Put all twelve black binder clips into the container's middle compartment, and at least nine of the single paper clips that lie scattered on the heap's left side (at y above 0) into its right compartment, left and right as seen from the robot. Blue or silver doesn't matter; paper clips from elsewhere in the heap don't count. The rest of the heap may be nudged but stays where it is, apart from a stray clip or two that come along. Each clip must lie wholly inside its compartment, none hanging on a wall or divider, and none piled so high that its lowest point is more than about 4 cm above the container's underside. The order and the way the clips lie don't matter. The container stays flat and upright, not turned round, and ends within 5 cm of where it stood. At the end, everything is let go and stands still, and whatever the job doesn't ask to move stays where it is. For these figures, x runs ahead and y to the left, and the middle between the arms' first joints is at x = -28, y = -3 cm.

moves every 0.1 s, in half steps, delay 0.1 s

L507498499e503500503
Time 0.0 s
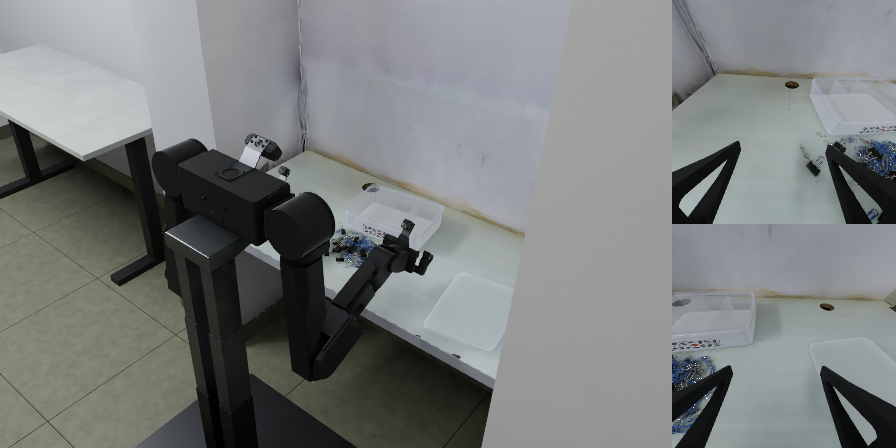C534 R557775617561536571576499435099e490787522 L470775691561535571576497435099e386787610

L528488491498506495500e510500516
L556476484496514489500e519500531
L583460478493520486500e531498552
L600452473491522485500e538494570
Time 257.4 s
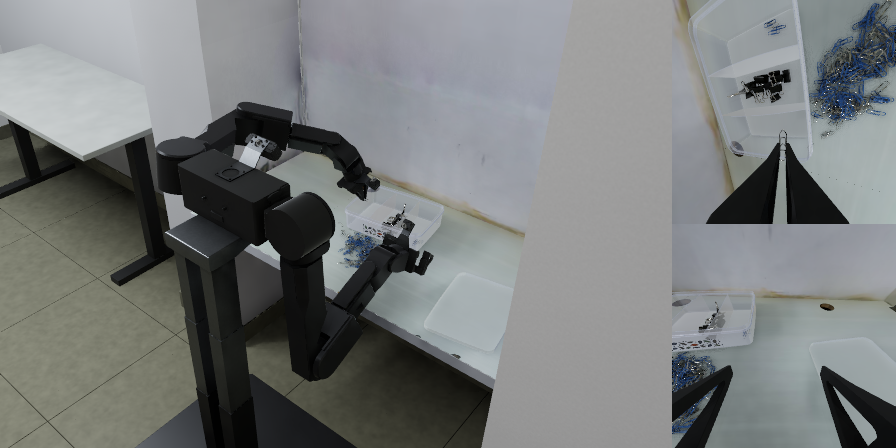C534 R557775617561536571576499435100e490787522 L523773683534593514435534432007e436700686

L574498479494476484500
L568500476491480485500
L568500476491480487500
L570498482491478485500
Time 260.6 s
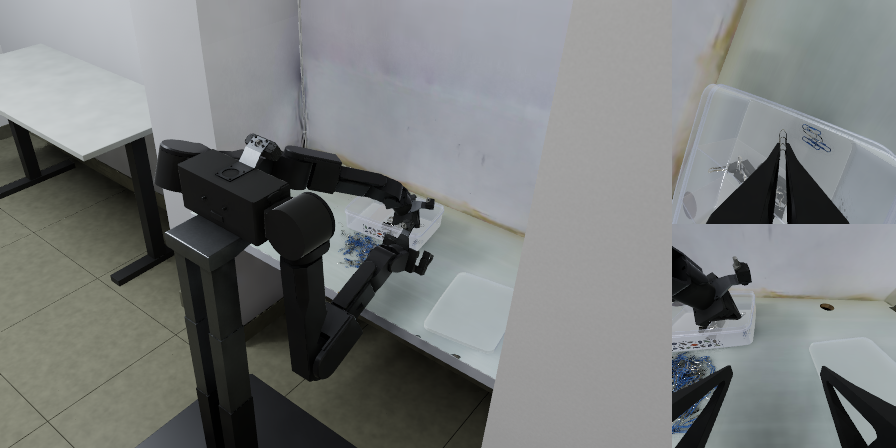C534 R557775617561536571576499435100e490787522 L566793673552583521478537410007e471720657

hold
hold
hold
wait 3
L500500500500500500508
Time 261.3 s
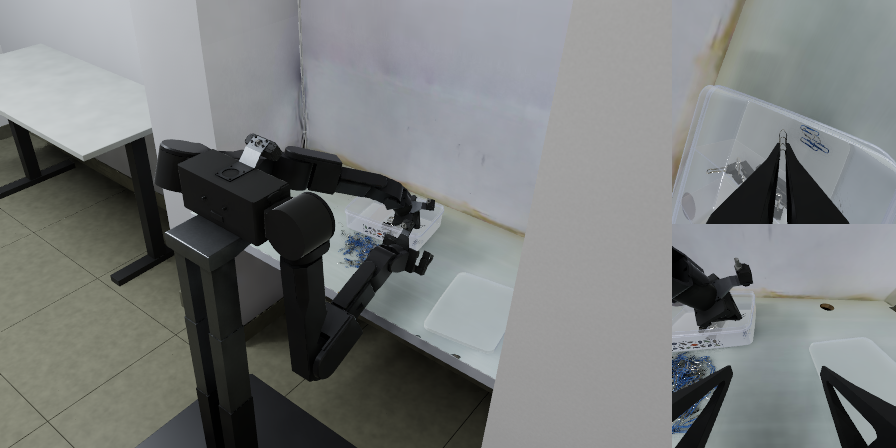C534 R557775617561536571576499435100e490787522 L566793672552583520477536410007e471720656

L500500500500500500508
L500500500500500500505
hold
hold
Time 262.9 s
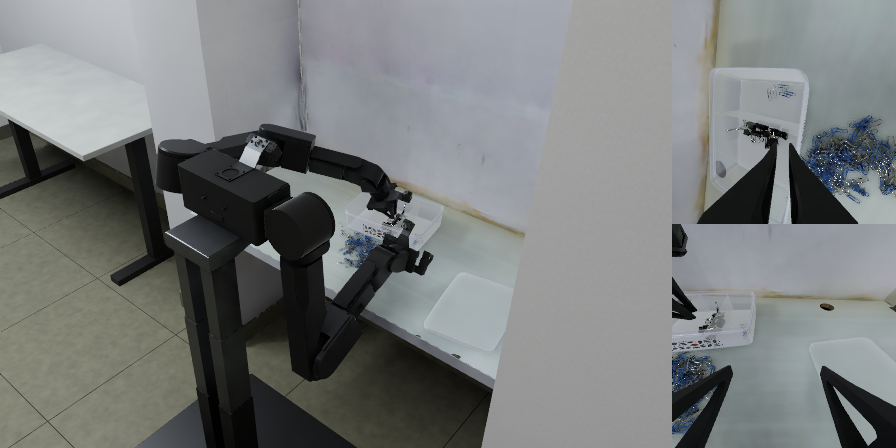C534 R557775617561536571576499435100e490787522 L544777665543589517457537418013e451712676

L434492476507526514500
L438494478506524511500
L437500480504522511500
L429502476504526515500
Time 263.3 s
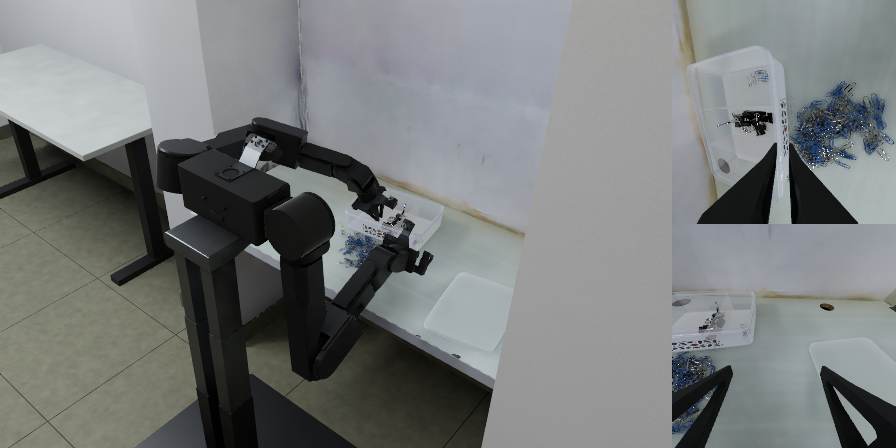C534 R557775617561536571576499435100e490787522 L531778661536592515440535428013e445708681

L437500480503524512500e475470515
L440504481502522510500e478472514
L432508480504526515500
L437510480502524514500
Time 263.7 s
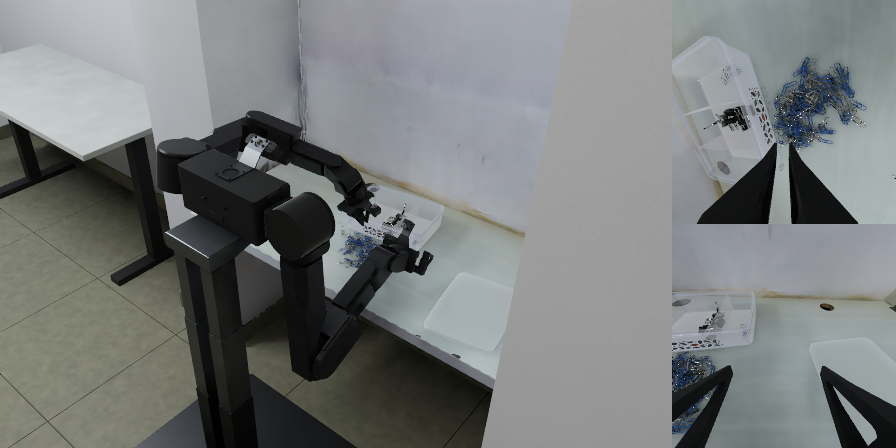C534 R557775617561536571576499435100e490787522 L521779657531594513427532439013e441705683

L437510480501524512500
L432510480501526512500
L437510484501522512500
L436510482501522512500
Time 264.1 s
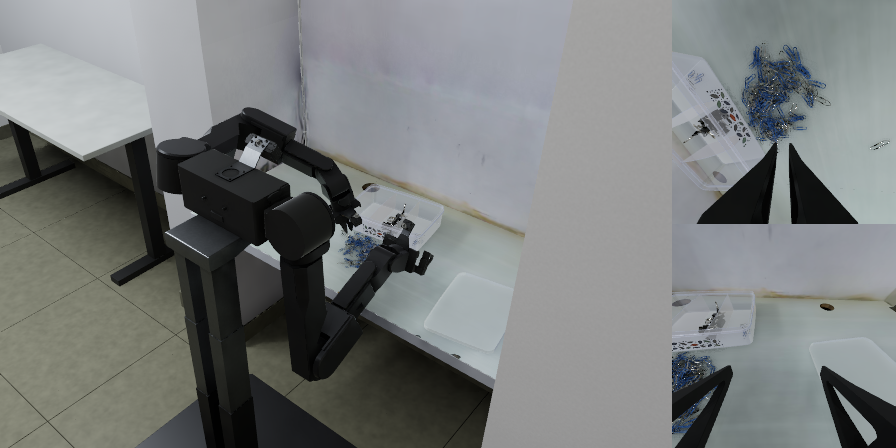C534 R557775617561536571576499435100e490787522 L507784652521597508414523455013e437703685

L433510478501528512500
L436510482499524511500
L437510484499522511500
L431510482499526513500
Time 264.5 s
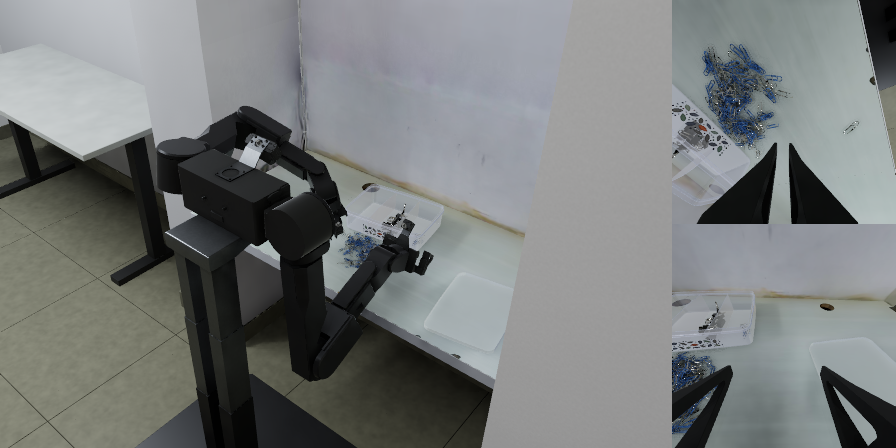C534 R557775617561536571576499435100e490787522 L496787649514599506406516471013e435703686

L436510482499524511500
L438510482498524510500
L431512477495526511500
L436512482497522512500
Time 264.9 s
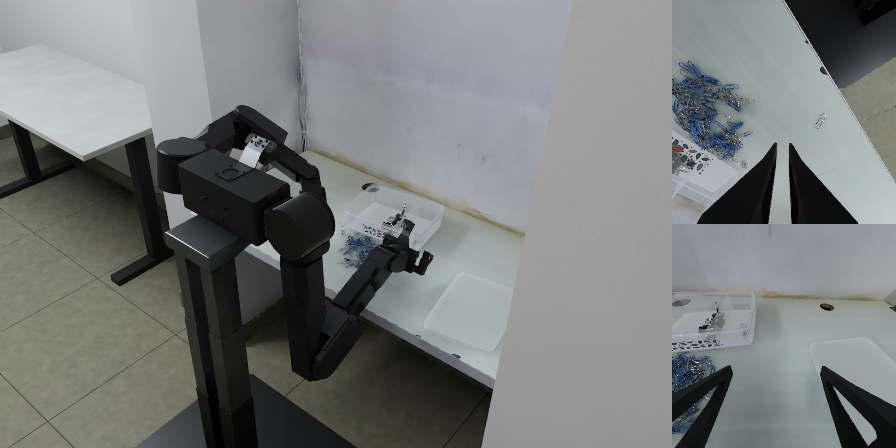C534 R557775617561536571576499435100e490787522 L484790645508600503401508489013e432703687

L446518484496516509500
L460522486497514505500
L460524486497510507500
L470516488497506505500
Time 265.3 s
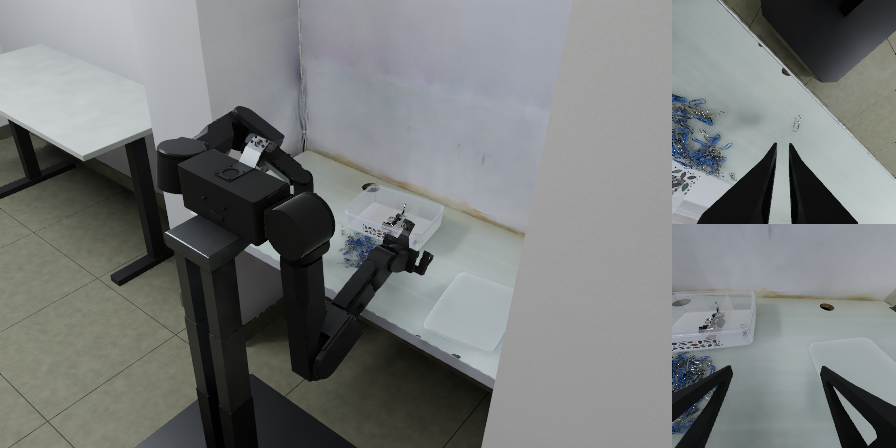C534 R557775617561536571576499435100e490787522 L477794643503600502400503500013e431704687

L483514494
L488516497
L489518495
L492518498
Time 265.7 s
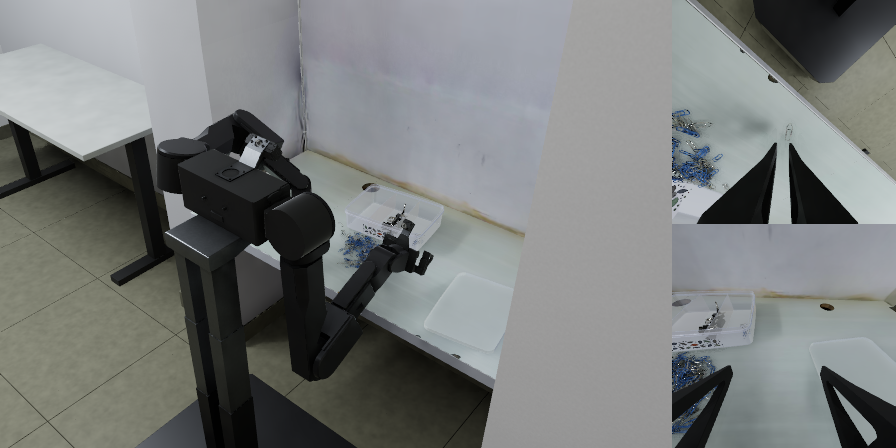C534 R557775617561536571576499435100e490787522 L474797642502600501400502503013e431707687

L495516502e491518500
L494516504e488520501
L496516500
L501506507
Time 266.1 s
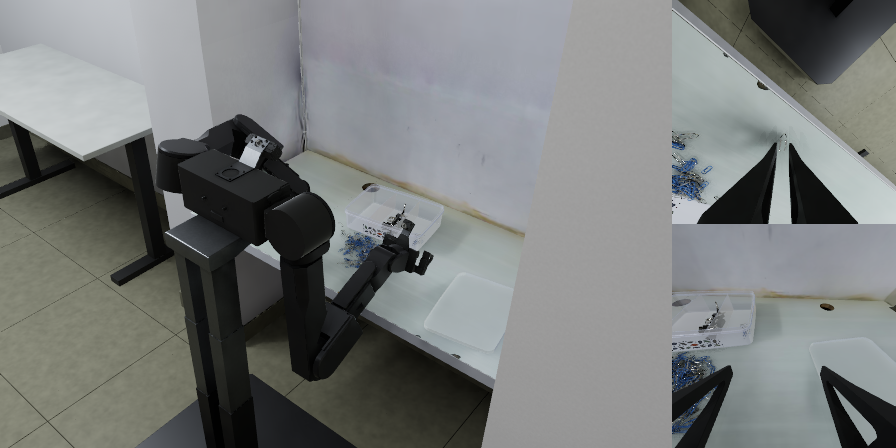C534 R557775617561536571576499435100e490787522 L473801641500600501400500503013e430711687

L501500507
L500498504
L500498504
hold
L500498504
L500498504
L500498504
L498500504
L498500504
hold
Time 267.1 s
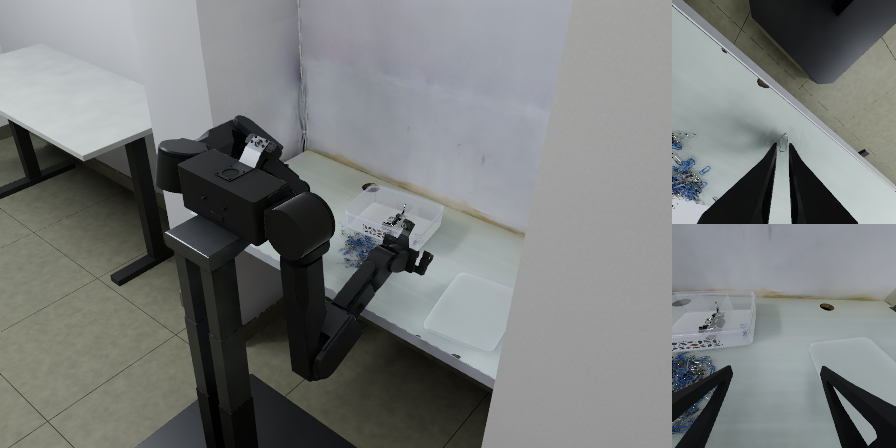C534 R557775617561536571576499435100e490787522 L473802641501600501400501503013e430711687

hold
hold
L499504502500500500511
L499510502500500500511
L498514499500500500506
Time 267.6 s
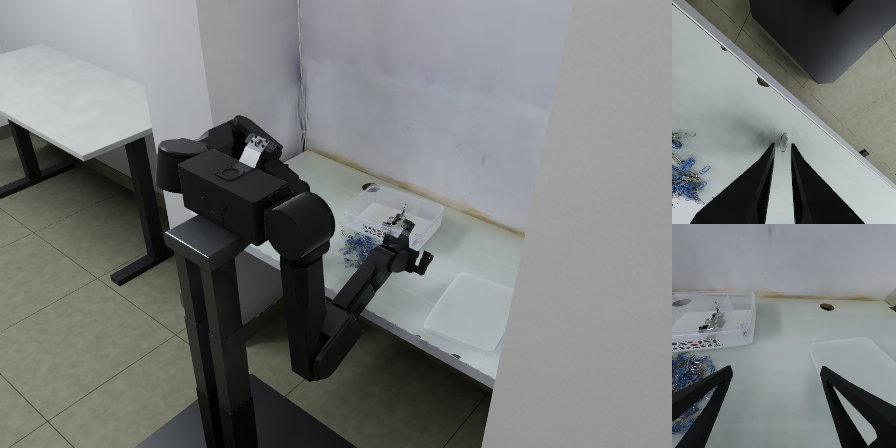C534 R557775617561536571576499435100e490787522 L473802642501600501400501503021e430712687

L498514499
L498512499
L500512500
L500500500
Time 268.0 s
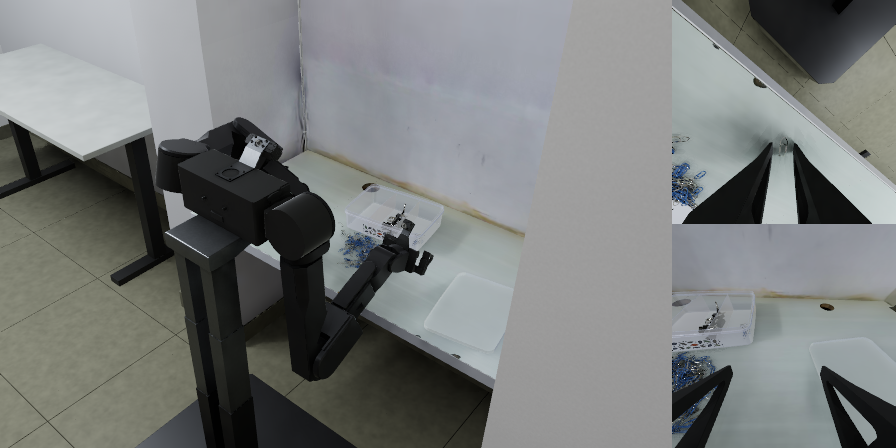C534 R557775617561536571576499435100e490787522 L473804642501600501400501503024e430713687

hold
hold
hold
L500502500500500500483
L500500500500500500483
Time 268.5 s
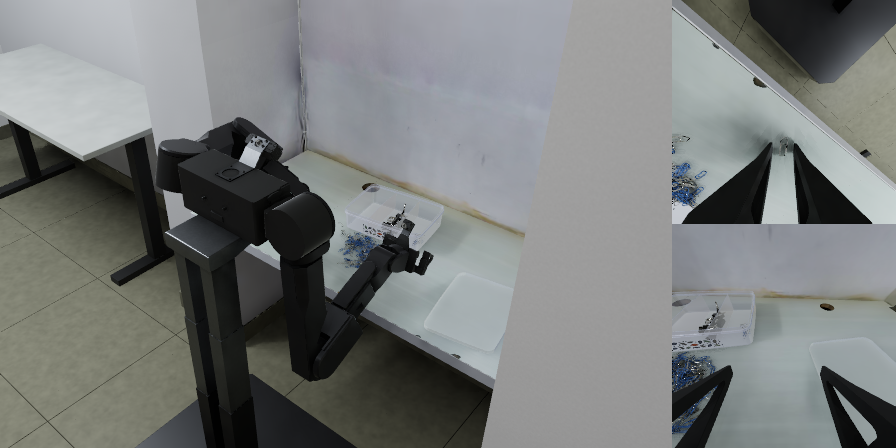C534 R557775617561536571576499435100e490787522 L473804642501600501400501504024e430713687

L500500500500500500493
hold
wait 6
L506478501501498498500
L513456501501496498500
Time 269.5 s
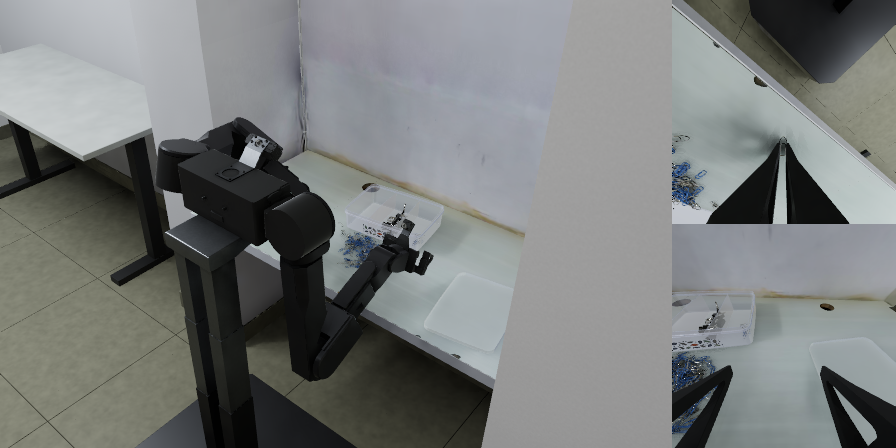C534 R557775617561536571576499435100e490787522 L473803642501600501400501503007e430712687

L535450510502488492500
L561450517502480486500
L542470510501486489500
L545478516502484490500
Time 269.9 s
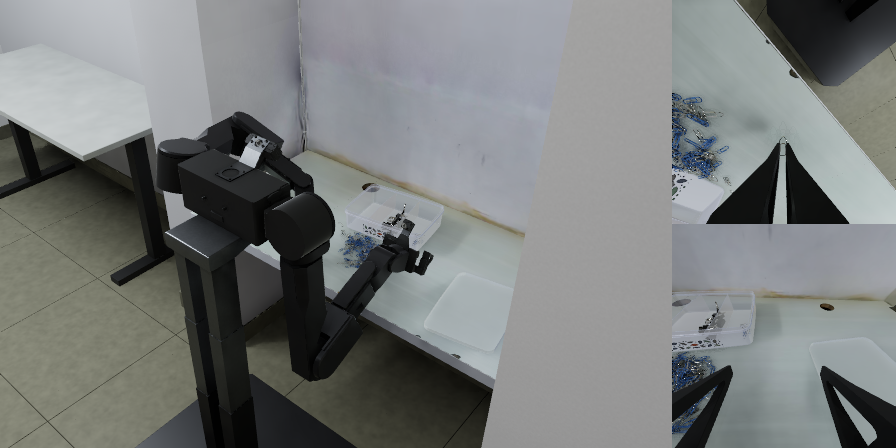C534 R557775617561536571576499435100e490787522 L479796644505600501400505492007e430708687

L558476518502476490500
L560474519503480488500
L564472514503480488500
L566472515501476487500
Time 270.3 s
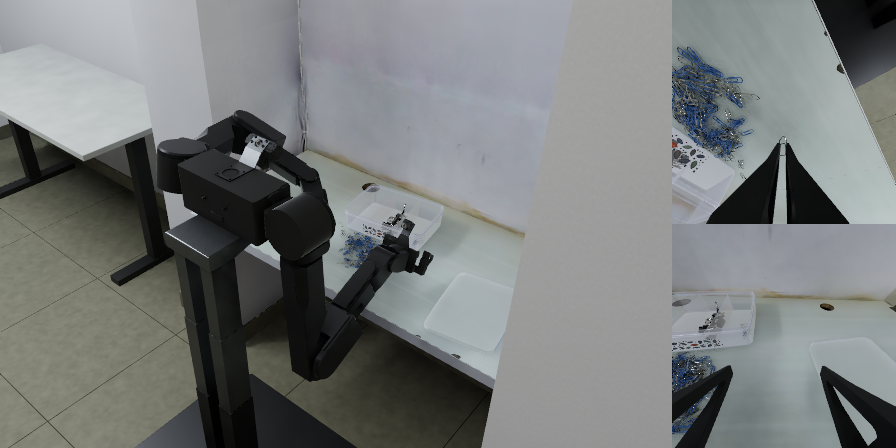C534 R557775617561536571576499435100e490787522 L489792648511599504403512477007e431707687

L560476514501482487500
L559472516500480487500
L564472518500476487500
L560474512501482489500
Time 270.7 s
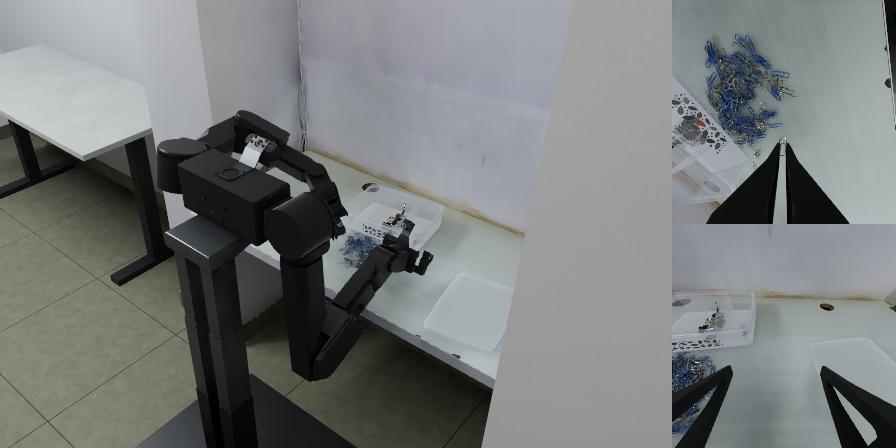C534 R557775617561536571576499435100e490787522 L499788651518598507410520461007e433706686

L561474511499482488500
L568470516498476486500
L559474516499480488500
L559474511497480488500
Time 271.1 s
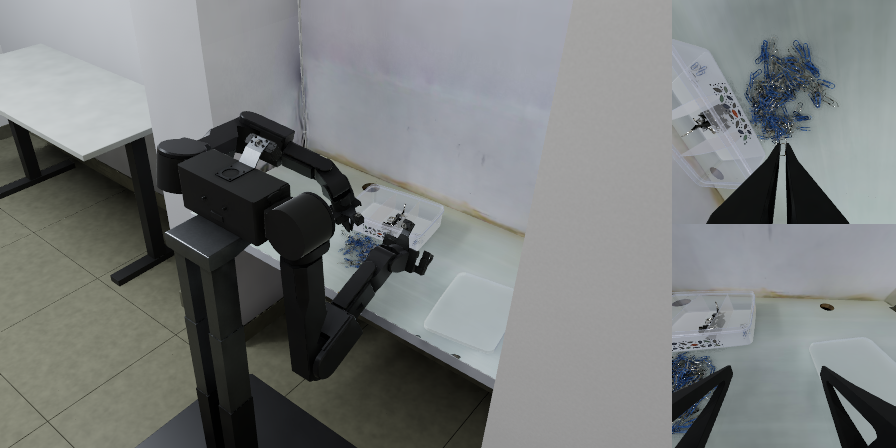C534 R557775617561536571576499435100e490787522 L511783655525596510419527448007e437706685

L565472512496476485500
L557476511497482488500
L558484509496482489500
L568486516495476487500
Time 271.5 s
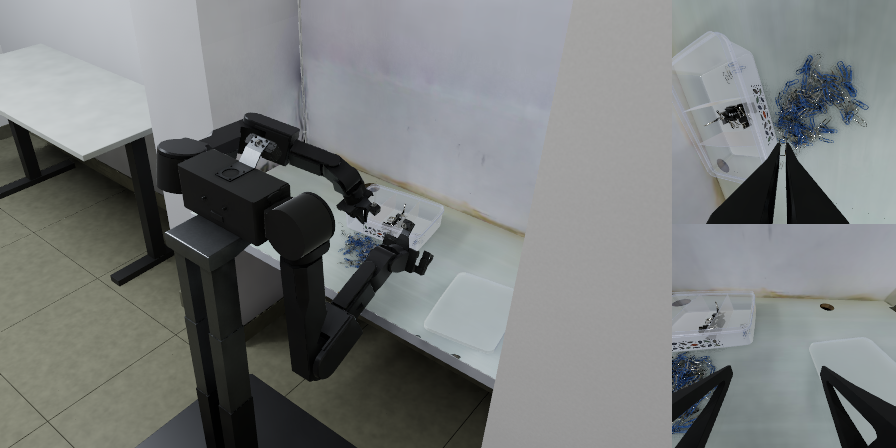C534 R557775617561536571576499435100e490787522 L522778659532594514431533436007e440707683

L559486510495480487500
L556496508492482488500
L563502511491478487500e536508479
L557500511494480489500e536506479
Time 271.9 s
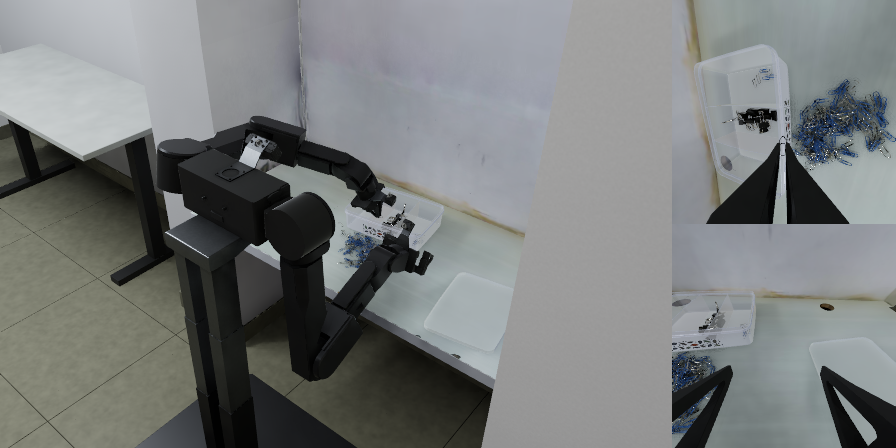C534 R557775617561536571576499435100e490787522 L534776663539591516445537425007e445708681

L559496510496484489500
L567496517493480486500
L559498516492480488500
L557506511492482488500
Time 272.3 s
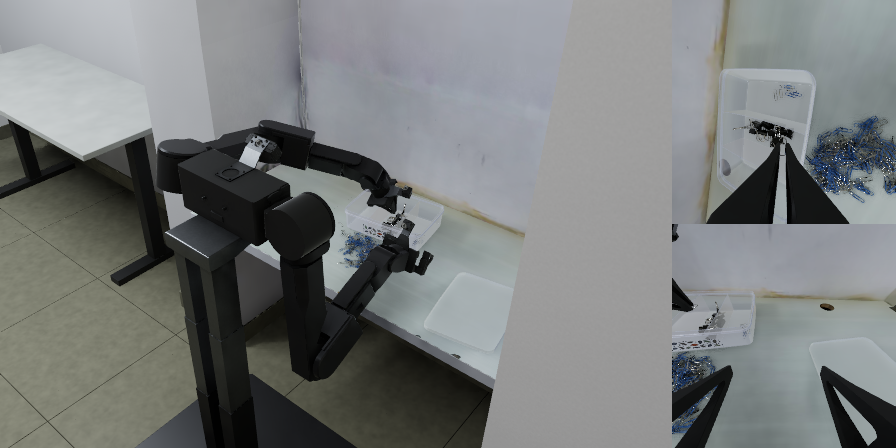C534 R557775617561536571576499435100e490787522 L546775667545587519460539417007e452709676

L564510514491478487500
L550510510493484490500
L540530503494492495500
L535550510497494497500
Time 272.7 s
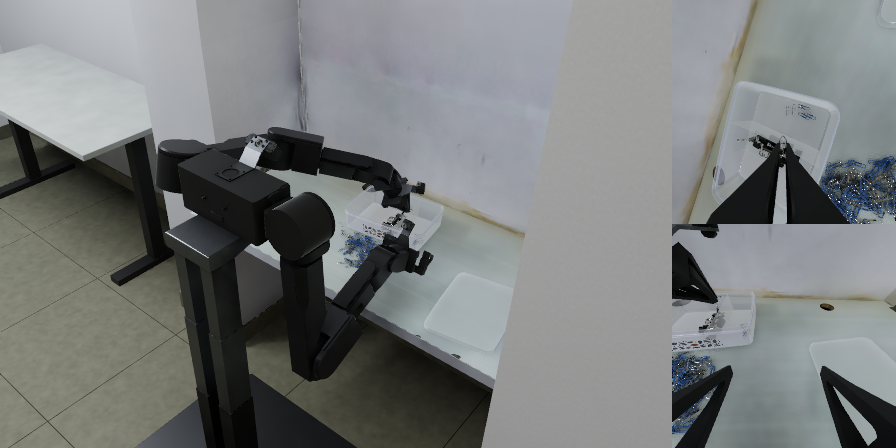C534 R557775617561536571576499435100e490787522 L557776670551584520473538412007e459712671

L530558512498492499500
L522552501
L514544504
L511538505
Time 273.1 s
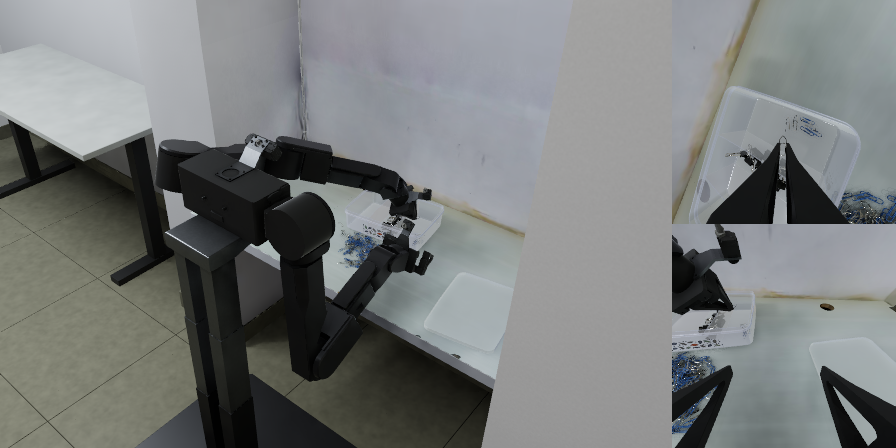C534 R557775617561536571576499435100e490787522 L563784671552583520477536410007e465716664

L508532502
L508526497
L506522496
L506522496
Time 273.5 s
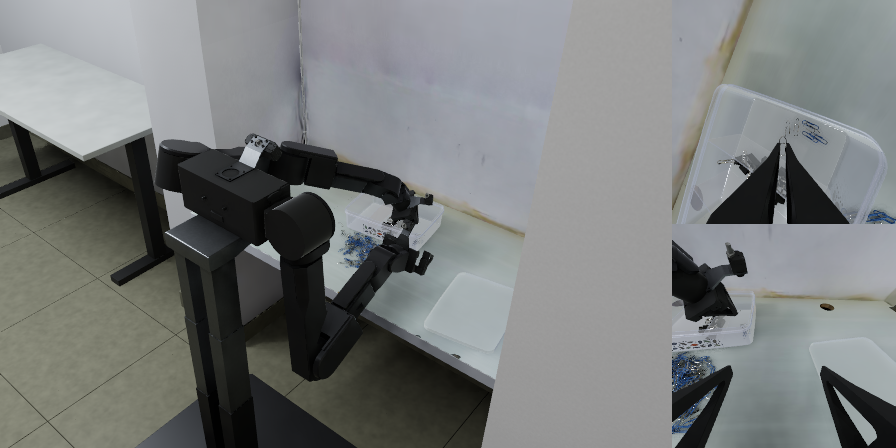C534 R557775617561536571576499435100e490787522 L564789673552583520478536409007e468718660

L507520494
L506520492
L505518494
L503514495
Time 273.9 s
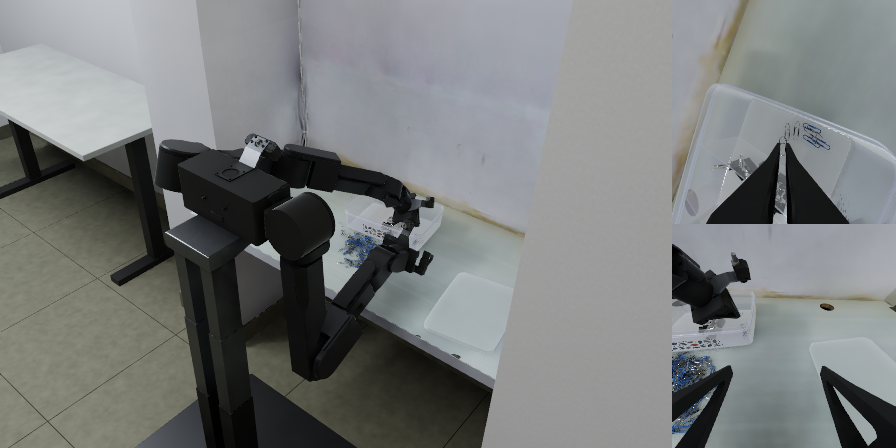C534 R557775617561536571576499435100e490787522 L565792673552583520478536409007e470719658

L501510494
L502506490
L503506488
L503506488
L503504488
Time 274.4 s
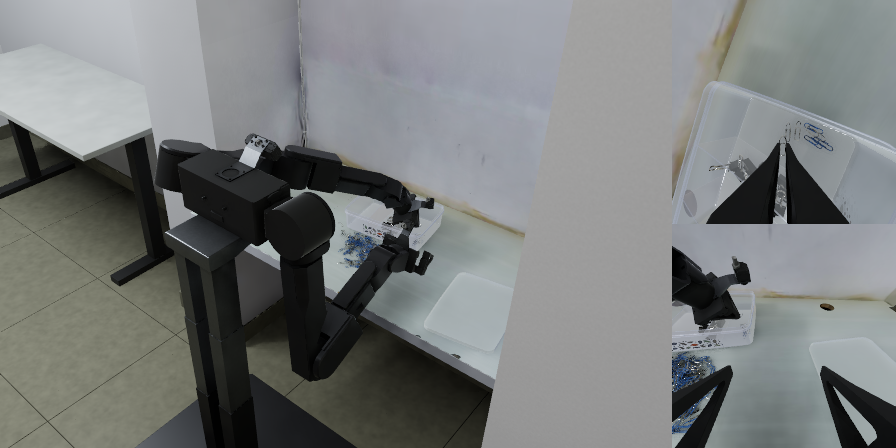C534 R557775617561536571576499435100e490787522 L565793674551583521478536409007e471719657

L503504488
L503506488
L503504488
L501504487
L501504487
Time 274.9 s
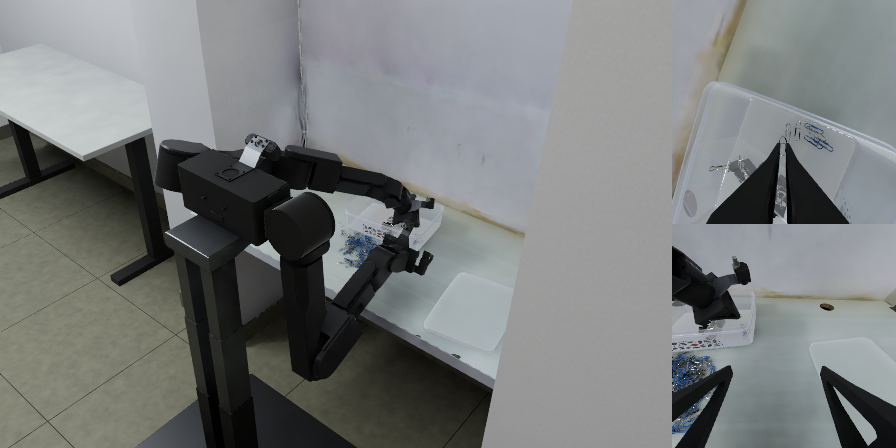C534 R557775617561536571576499435100e490787522 L565793674551583521478536409007e471719656

L501504487
L501506487
L501506487
L501504487
L501504487
L501504487
L503504488
L501504487
L501504487
L501504487
L501504487
L501504487
L501506487
L502504490
L503500493
L505498494
L505498494
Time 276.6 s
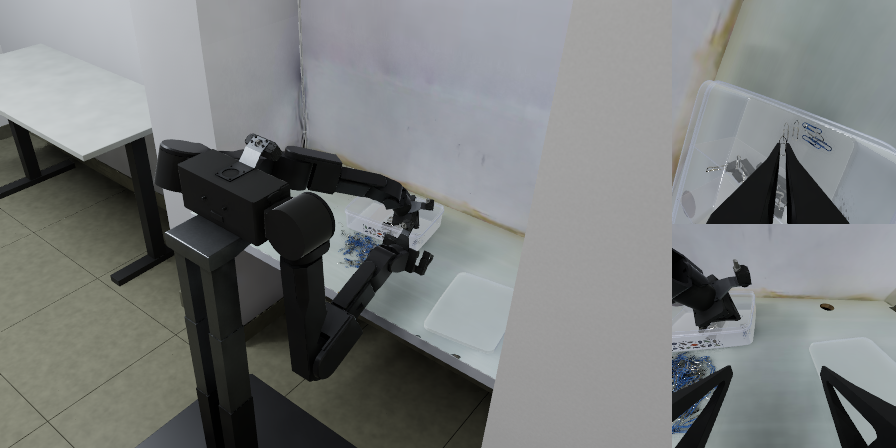C534 R557775617561536571576499435100e490787522 L565794673551583521478536410007e471720656

L503498495
L502498496
hold
hold
L504498495500500500508
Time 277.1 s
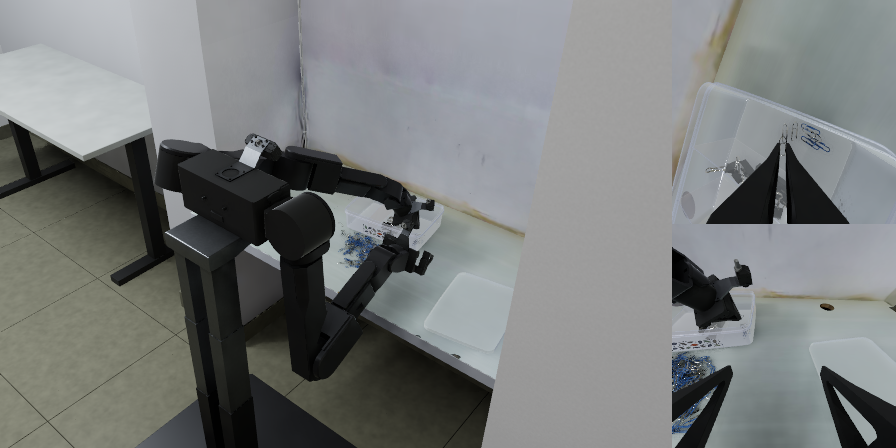C534 R557775617561536571576499435100e490787522 L565794673551583521477536410007e471720656

L504498495500500500508
L485470495500500500505
L465440499
L448416503497504497500
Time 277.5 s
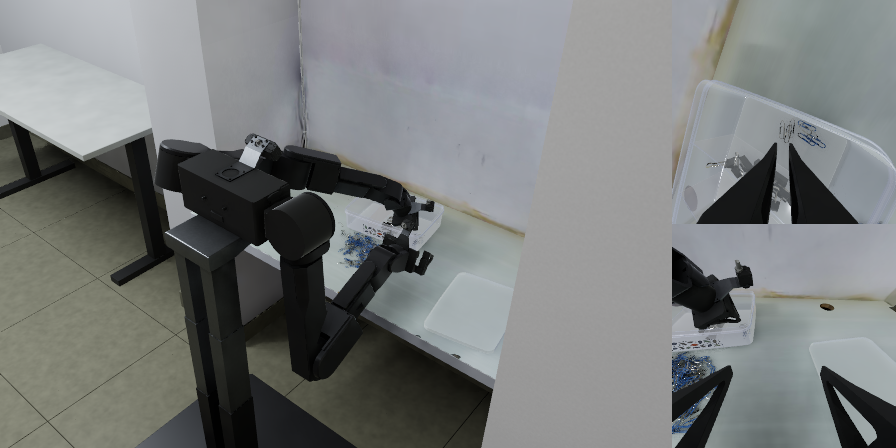C534 R557775617561536571576499435100e490787522 L563793671549585522477537410013e468719659

L448392513498500495500
L451408497493494492500
L450438484490488493500
L444474483486478496500
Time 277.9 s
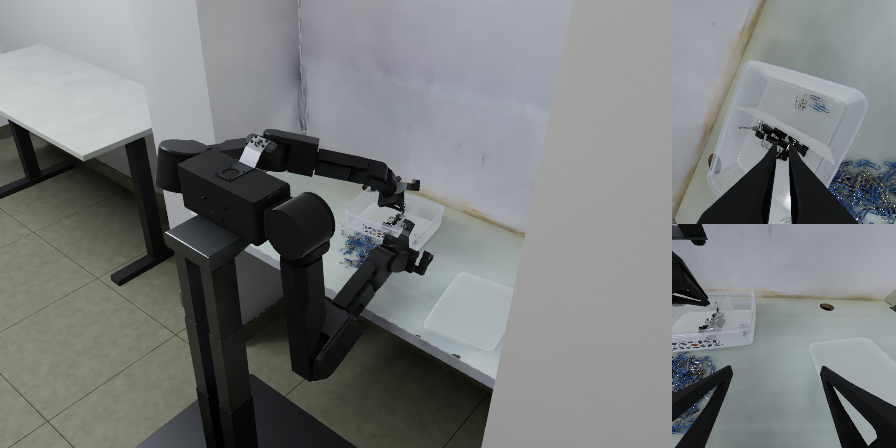C534 R557775617561536571576499435100e490787522 L551776676548584524484536408013e453715674

L439496489484470497500
L435506492483468499500
L437502493484468497500
L441496495485466493500
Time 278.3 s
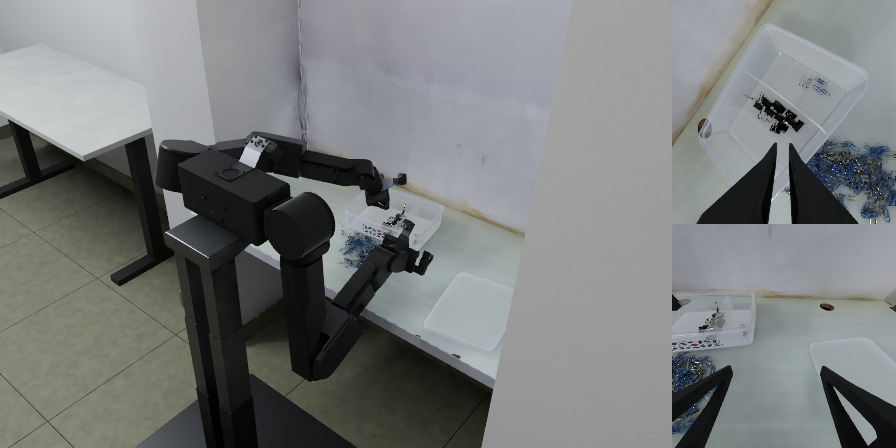C534 R557775617561536571576499435100e490787522 L540776676543586528504529404013e445718679

L440498497487466494500
L438502496488468497500
L440500501489468495500
L441496504490466493500
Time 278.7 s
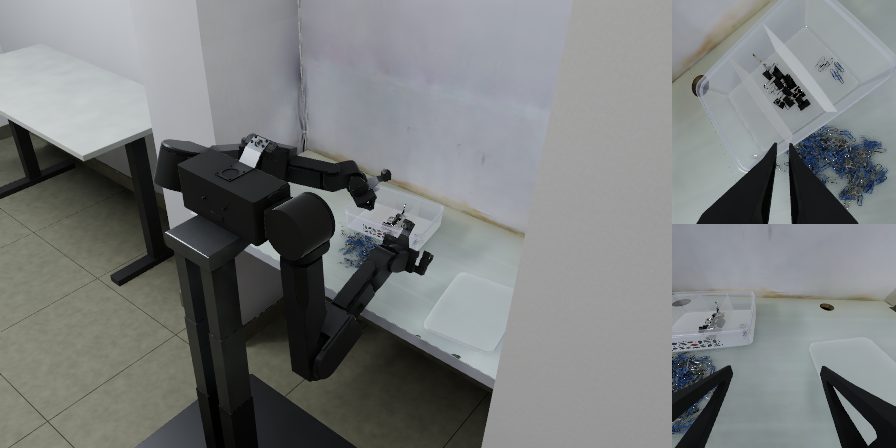C534 R557775617561536571576499435100e490787522 L526776676537587532534519408013e436724681

L438498505492464494500
L440498501493466492500
L440500501493466492500e473502510
L444508503493466492500e480502506
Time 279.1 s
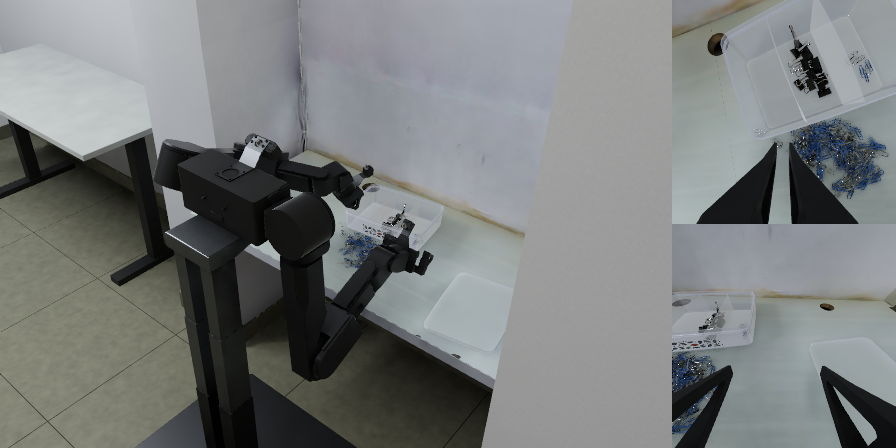C534 R557775617561536571576499435100e490787522 L513777677531587537560512421013e430729682

L448514503496468494500
L471528500495466491500
L485552495494464493500
L496564494494462495500
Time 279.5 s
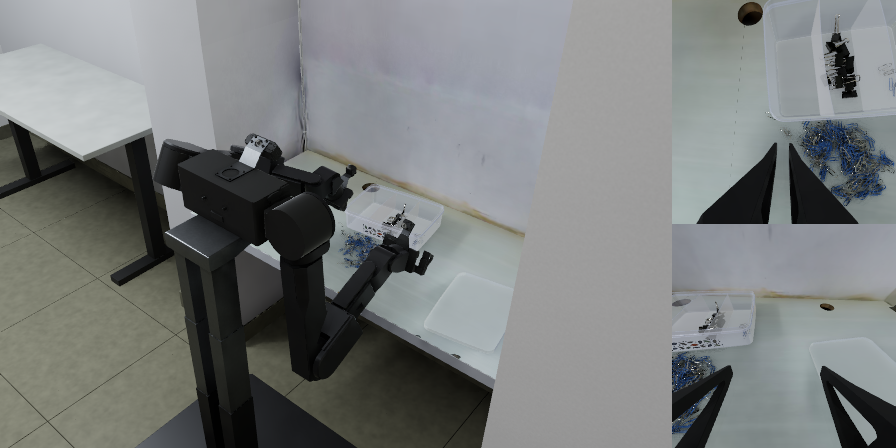C534 R557775617561536571576499435100e490787522 L504781679526587542579506439013e428732681

L508558497494464493500
L506536505498476495500
L499534511498474499500
L501530516498466499500
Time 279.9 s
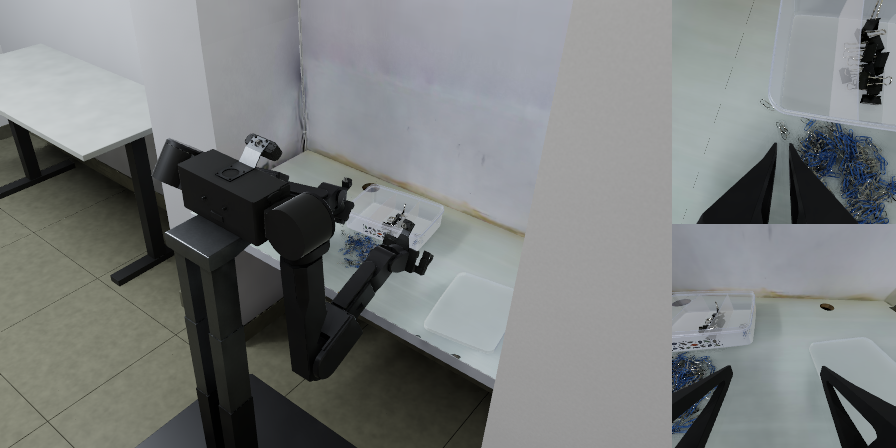C534 R557775617561536571576499435100e490787522 L504791677520587545590501456013e431744674

L507524508498476499500e518536466
L502532501495476502500
L497528512497470501500
L499536506492470503500
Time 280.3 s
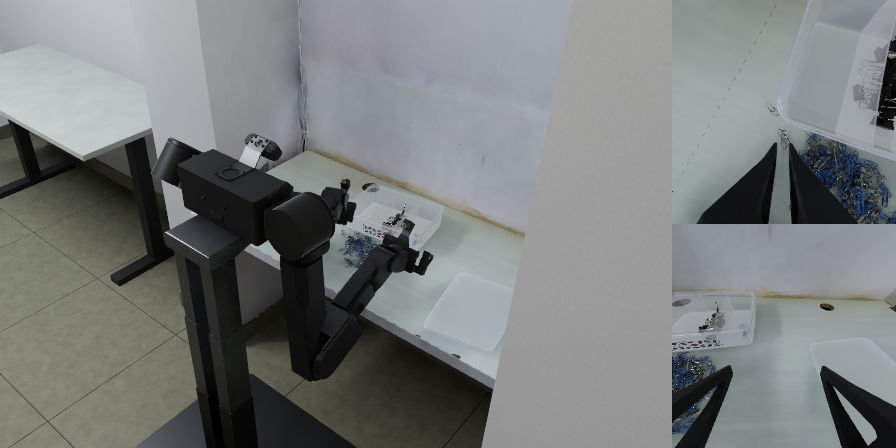C534 R557775617561536571576499435100e490787522 L505794679514586549596500473013e434751668

L499524502497484503500
L497518507499484502500
L498514510500480500500
L500526500495480502500
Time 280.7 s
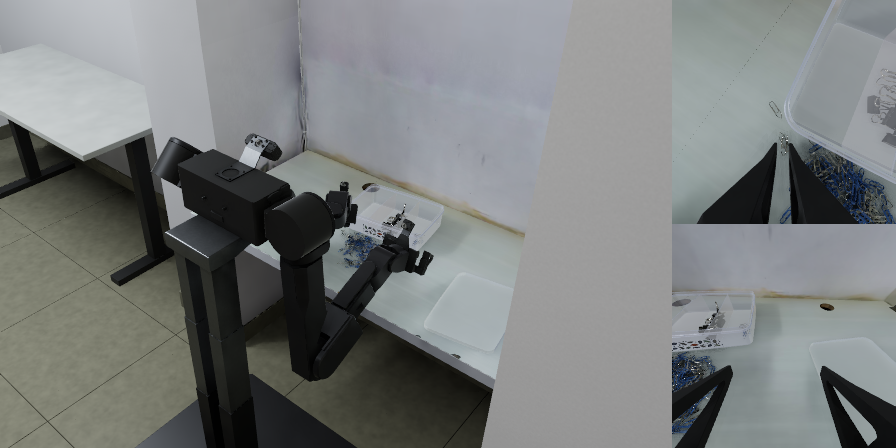C534 R557775617561536571576499435100e490787522 L505797680508586551599500485013e436757661

L501526498497480503500
L497520505499482502500
L497516501495490502500
L496510500
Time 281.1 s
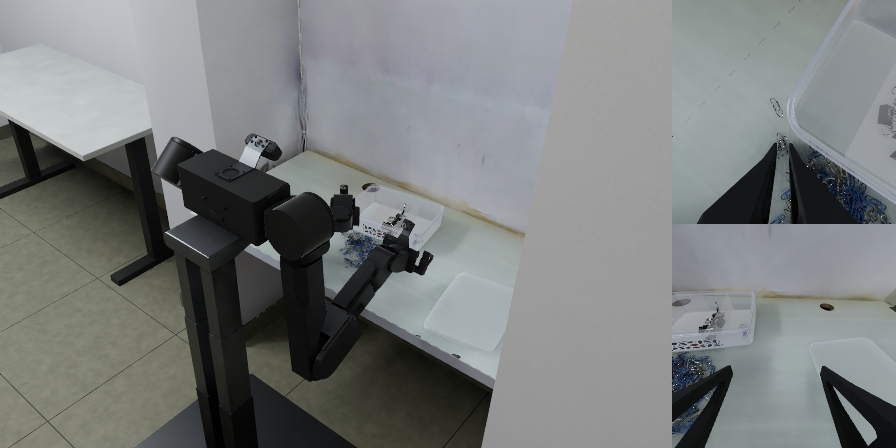C534 R557775617561536571576499435100e490787522 L506800680503586550600500496013e439761655

L497504505
L497502505
L497504505
L497504505
L497504503
L497504503
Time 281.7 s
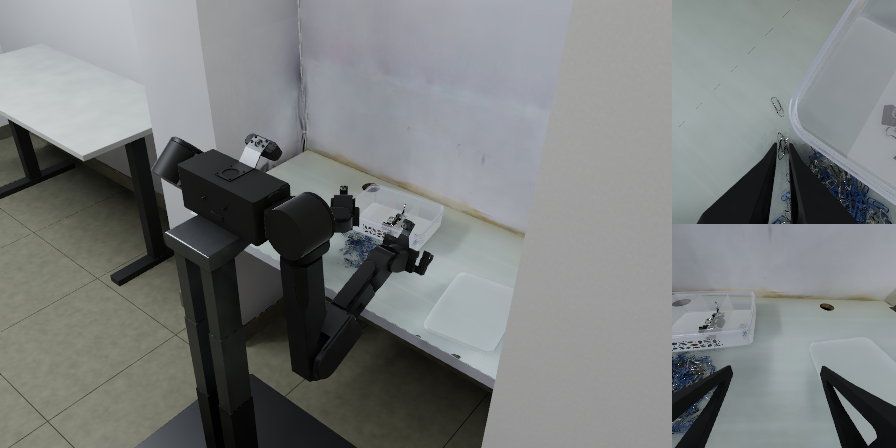C534 R557775617561536571576499435100e490787522 L506800680502587550600500496013e439761655

L498504504
L498504504
L497504503
L497504503
L498504504
L498504504
L497504503
L497504503
L498504504
L498504504
L497504503
L497504503
L498504504
L498504504
L497504503
L497504503
L498504504
L498508504499498502509
L497514505499498502509
L497520501497498501505
L498524495e497526468
L498522495495496502500e500526467
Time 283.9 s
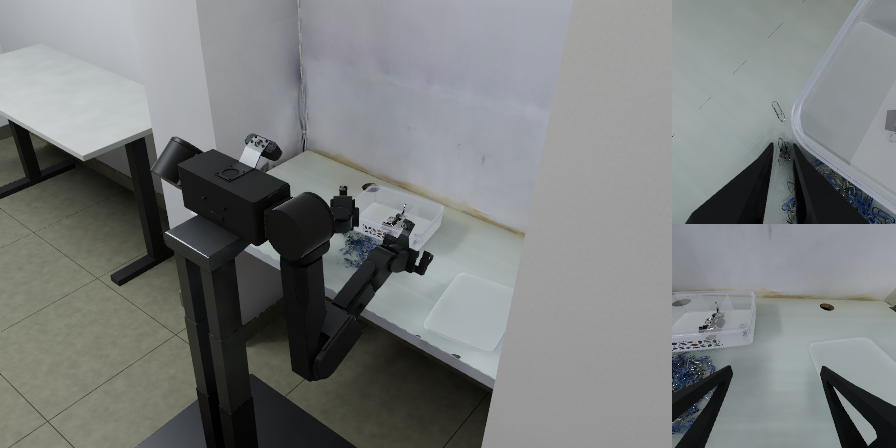C534 R557775617561536571576499435100e490787522 L505801682502585552600500497022e439763653

L496522494493496501500
L497520501
L495522502
L493522497497496503500
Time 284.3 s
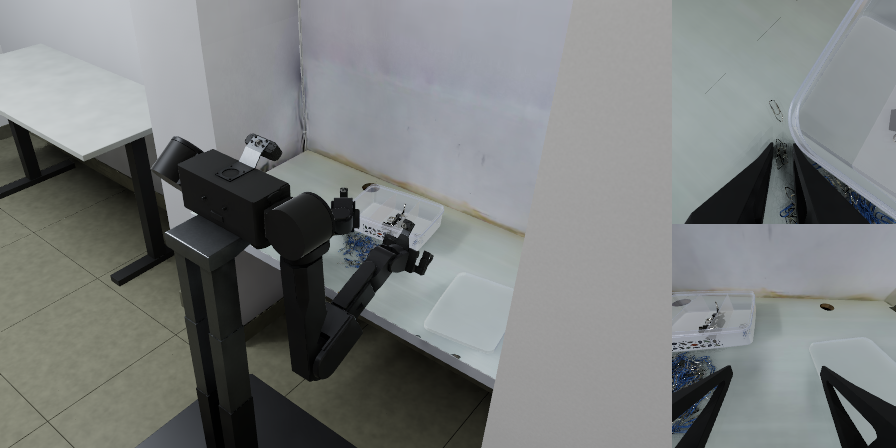C534 R557775617561536571576499435100e490787522 L506803682503586552600499497022e439766649

L491522496496496505500e498512481
L500500500500500500500
L500500500
hold
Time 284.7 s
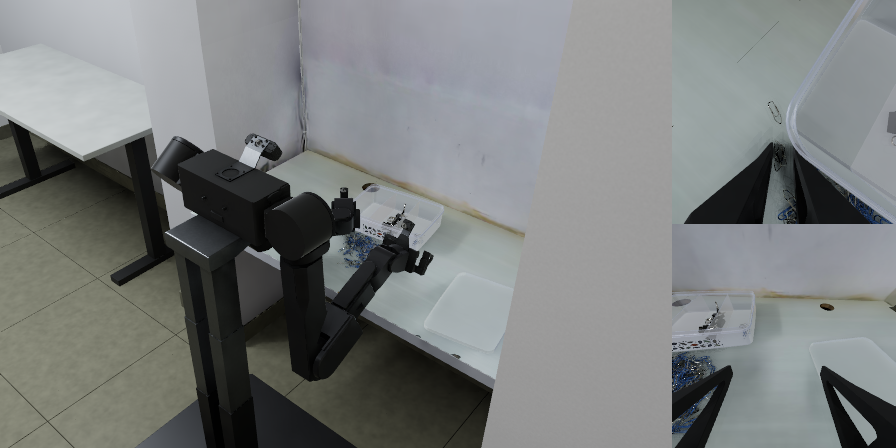C534 R557775617561536571576499435100e490787522 L506803682503585553600499497022e439767647

hold
L498502499500500500485
L498502499499500502485
L498502499499500502493
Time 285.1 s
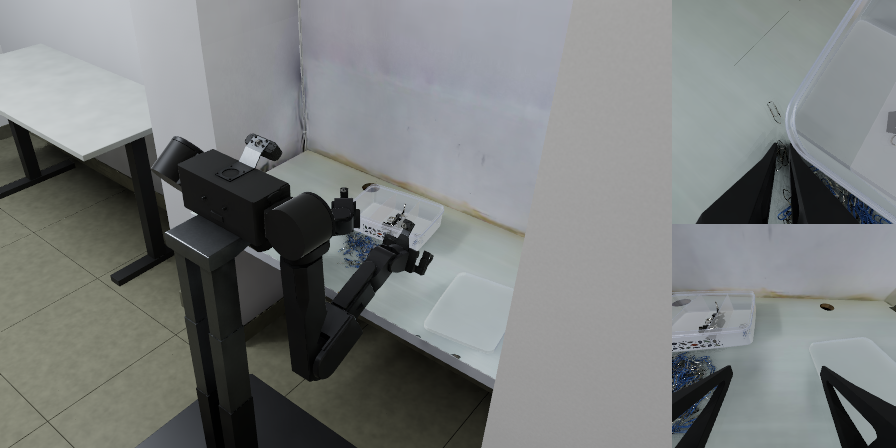C534 R557775617561536571576499435100e490787522 L506803682503585553600499497011e439767647

hold
hold
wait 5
L498488495497510501500
L494474489497520503500
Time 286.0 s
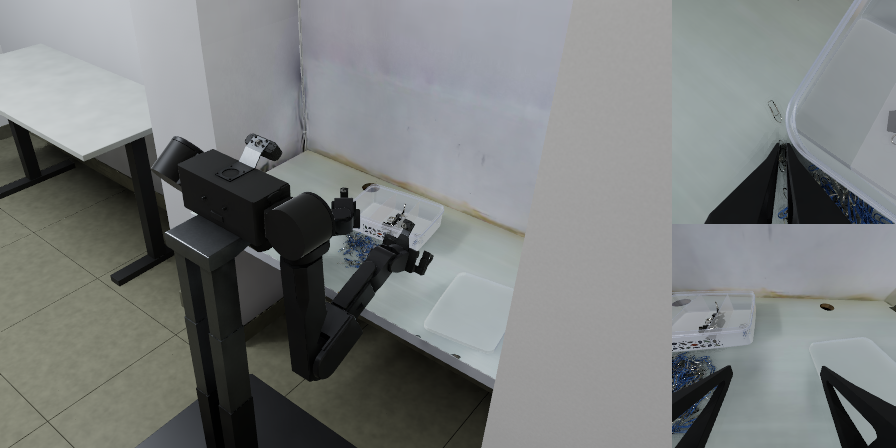C534 R557775617561536571576499435100e490787522 L506803681503586551600499496008e438767647

L489462495502524501500
L489456495501526498500e460506519
L495452491502526496500e461516504
L497462483498524490500
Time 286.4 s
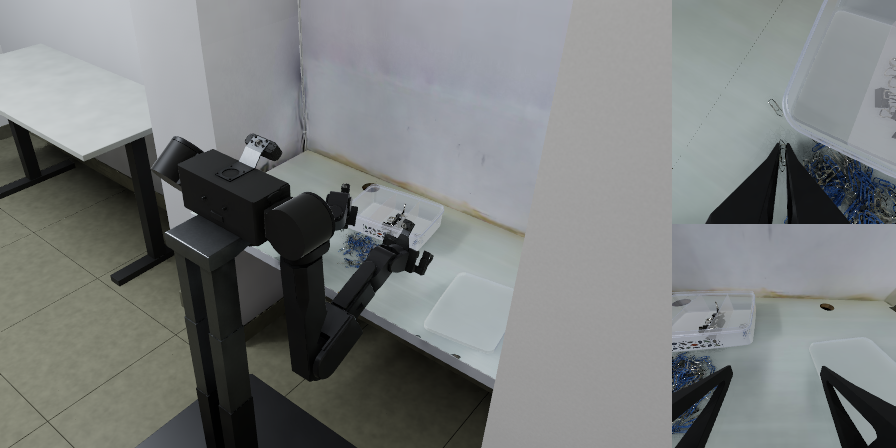C534 R557775617561536571576499435100e490787522 L505797679509587549597502478007e433767652

L490480489499512497500
L490486502e502562391
L497494497496496500500e512554398
L511516461480494491500
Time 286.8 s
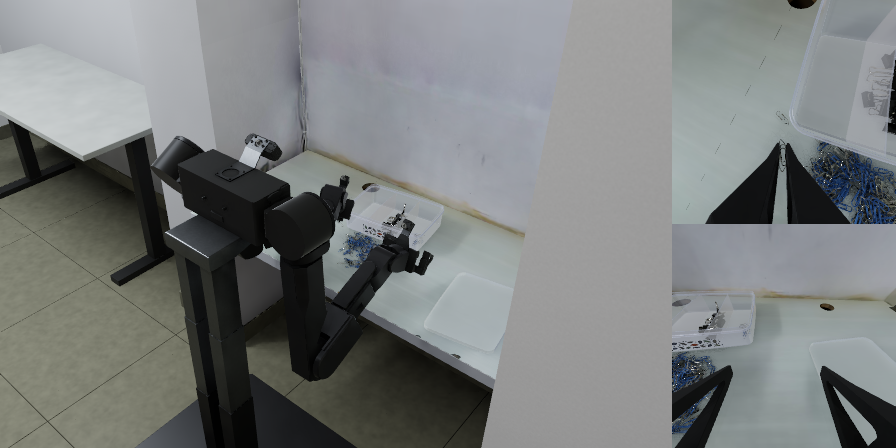C534 R557775617561536571576499435100e490787522 L503792680512585551595504470007e428774644

L502498496
L496492514
L497492512
L497492512
L498492510
L497492512
L497492512
L497492512
L498492510
L498492510
